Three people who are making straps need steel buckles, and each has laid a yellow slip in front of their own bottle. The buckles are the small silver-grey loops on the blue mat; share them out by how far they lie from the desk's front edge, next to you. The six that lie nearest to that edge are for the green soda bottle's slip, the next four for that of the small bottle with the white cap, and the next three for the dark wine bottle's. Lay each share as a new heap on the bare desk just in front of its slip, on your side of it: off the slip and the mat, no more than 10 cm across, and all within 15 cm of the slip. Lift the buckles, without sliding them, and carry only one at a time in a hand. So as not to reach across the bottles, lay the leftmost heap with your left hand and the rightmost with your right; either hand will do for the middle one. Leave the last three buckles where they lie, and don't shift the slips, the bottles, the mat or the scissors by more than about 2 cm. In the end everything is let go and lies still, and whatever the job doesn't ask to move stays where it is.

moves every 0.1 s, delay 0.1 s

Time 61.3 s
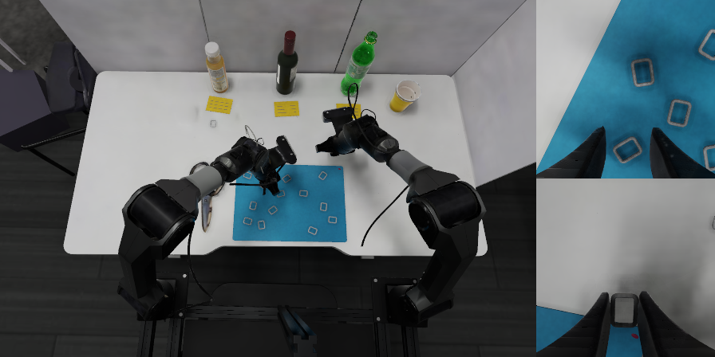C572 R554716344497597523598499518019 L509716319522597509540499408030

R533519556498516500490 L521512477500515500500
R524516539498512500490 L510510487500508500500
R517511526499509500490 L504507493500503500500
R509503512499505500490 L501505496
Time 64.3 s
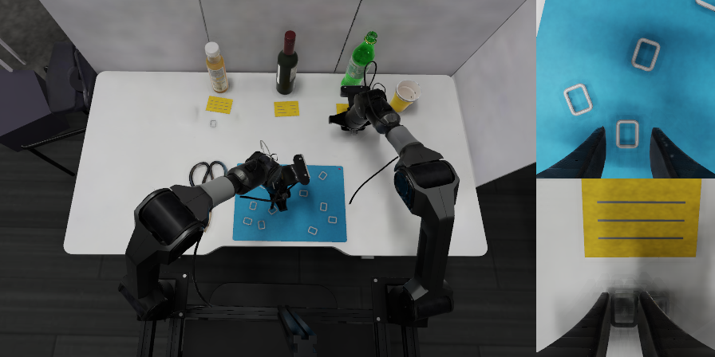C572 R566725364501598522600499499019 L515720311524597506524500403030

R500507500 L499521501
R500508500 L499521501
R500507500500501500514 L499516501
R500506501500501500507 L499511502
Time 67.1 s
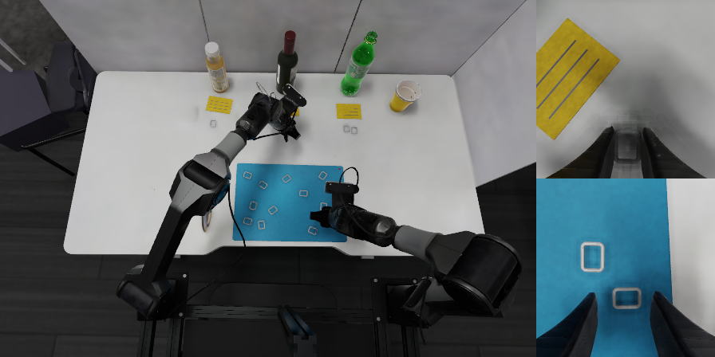C572 R549719291505597522599497489037 L520724366529592526568499426018

L496494505
L496493505
L495493505
L495494504
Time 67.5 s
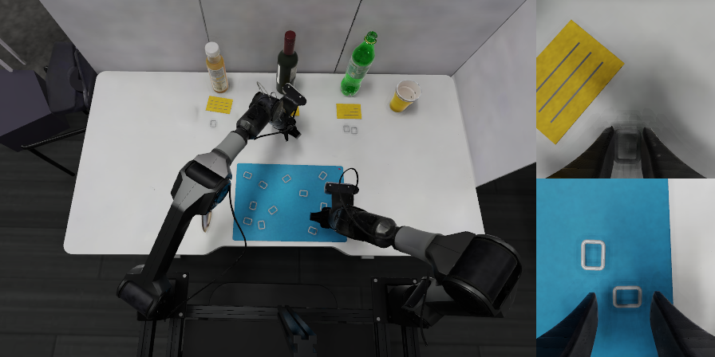C572 R549719291505597523599498490037 L520724366529592526568499427018

L495494504
L495494504
L495494504
L495494504
L496494504
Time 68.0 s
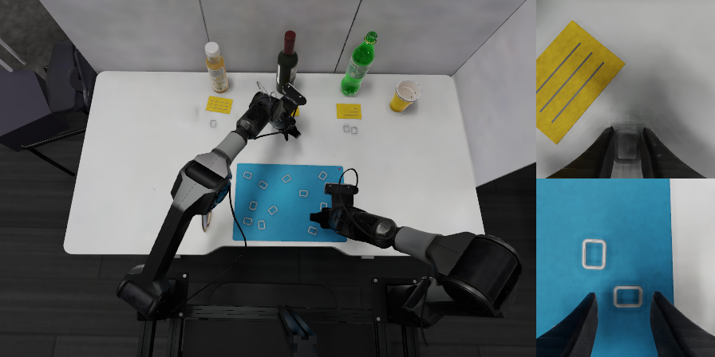C572 R549720290504597523599498490037 L520724367529592526568499427018

L497494503
L499495503
L500495502
L501495502
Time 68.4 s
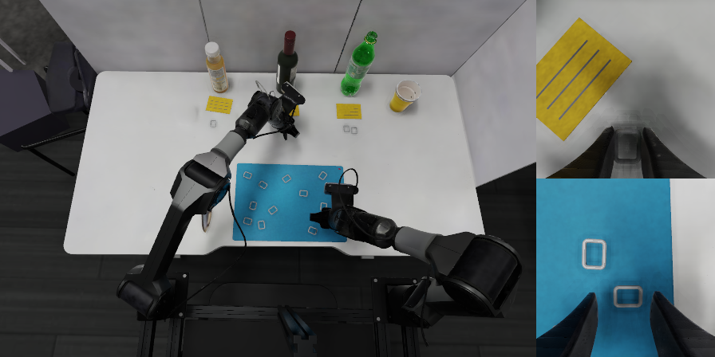C572 R549720290504597523599498490037 L519724367528592526568500427018

L500496502
L500496501
L500497501
L500497501
L500497501
L500497501
L500497501
L500497501
L500497501
L500497501
R501508501 L500500500
R502516501 L500503500
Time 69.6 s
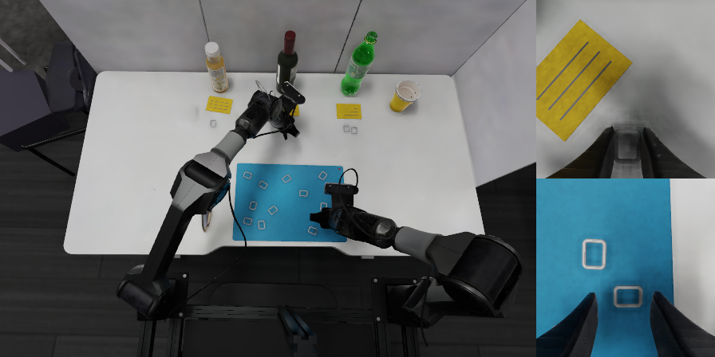C572 R549720290504597523600498490037 L519724367528592527568500427018

R503521501 L500503500
R503524500 L501503500
R503520500 L501501501501500499514
R503515500 L501499501501500499507
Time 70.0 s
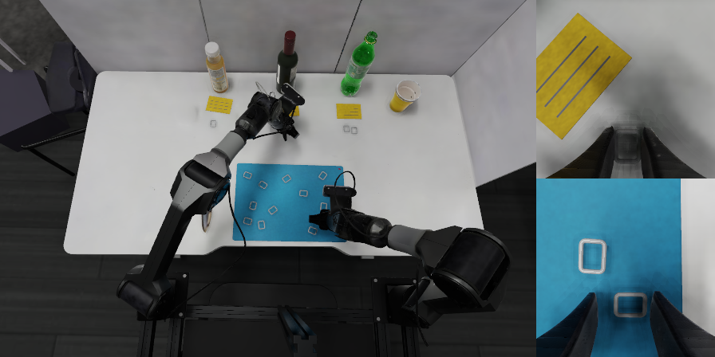C572 R549725290503597524600499491037 L519725367528592526569500427020

R503508500499501499492 L501496502
R503505500499501499492 L501493502
R504504500499501499483 L501486501
R505504500499501498487 L501479500
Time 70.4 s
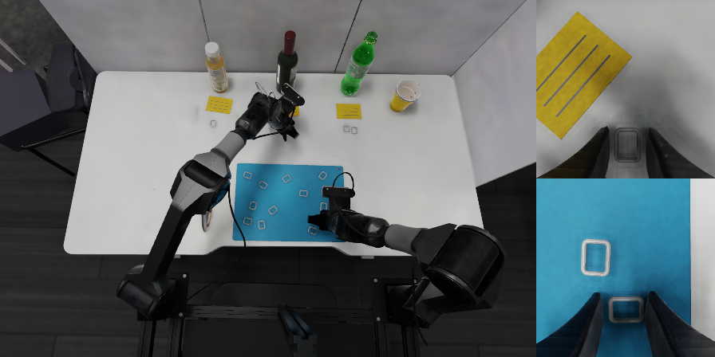C572 R548726291502597525600500492027 L519725367528592526569500427025

R506503500499501498493 L499475493500499500500
R506503500499501498493 L497475486500498500500
R505502499498501498493 L491481468498495502511
R505500499 L488487453497494503511
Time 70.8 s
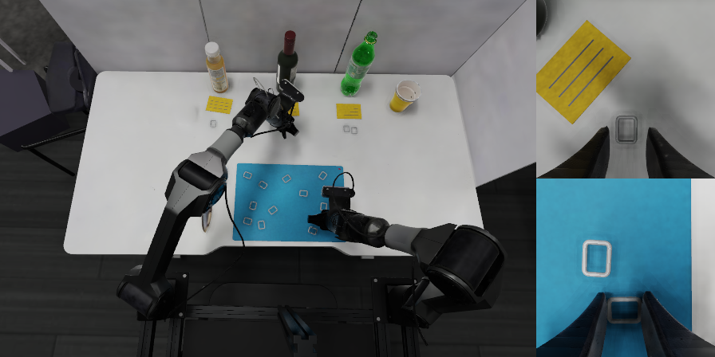C572 R548726291501597525600501492024 L516717363527593526571499429030

R505493499 L485494440496492503506
R505487500 L484497434496491503500
R508476509 L482503431496490503500
R509469518 L481507430496490503500
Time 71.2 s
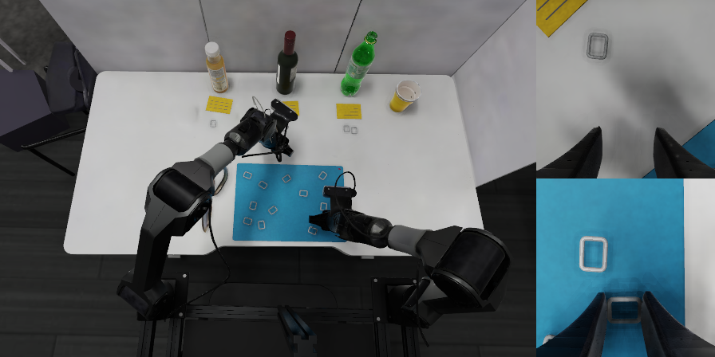C572 R549724290502597524600500491024 L510715344520595523577499436035

R516469538500499499490 L483512437497491503500
R522472554 L486514446498492503500
R527481568499497498490 L491511462499495501500
R529489574498497498490 L495508475499496500500
